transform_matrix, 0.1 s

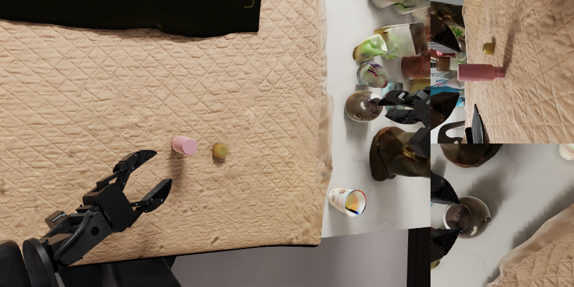R 321 -564 113, 0 0 -100, 71 71 0, 34. L 177 25 118, 44 -76 -47, 86 50 0, 56. Camera 301 205 870, -9 -37 -92, 4 -93 37
right matrix: -0.708 0.706 0.001 0.321 0.706 0.708 -0.003 -0.564 -0.003 -0.001 -1.000 0.113; gripper: 0.034
left matrix: -0.239 0.864 0.443 0.177 0.407 0.503 -0.763 0.025 -0.882 -0.002 -0.472 0.118; gripper: 0.056

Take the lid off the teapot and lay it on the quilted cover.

right matrix: -0.708 0.706 -0.002 0.322 0.706 0.708 0.001 -0.561 0.002 -0.001 -1.000 0.091; gripper: 0.032
left gripper: 0.058
